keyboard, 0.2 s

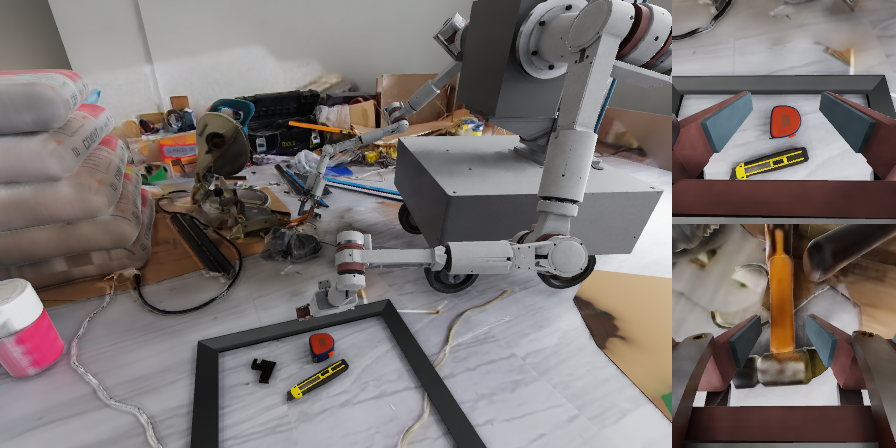R -144 709 1341, -34 87 -36, -73 0 69, 50. L -35 597 612, -19 79 59, 95 1 30, 72. Camera 733, 0 49 87, 100 0 0

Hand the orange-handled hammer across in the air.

R> f1 x42 L> x1
